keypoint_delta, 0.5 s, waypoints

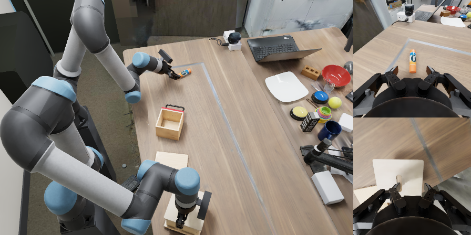R 27 1084 321, -2 100 -6, -33 -6 -94, 72. L -14 1160 1137, 58 71 40, 56 0 -83, 85. Camera 1220, 0 82 58, 100 0 0

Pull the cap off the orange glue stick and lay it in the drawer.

R501490500500500495502500504 L502508501502500496498500503
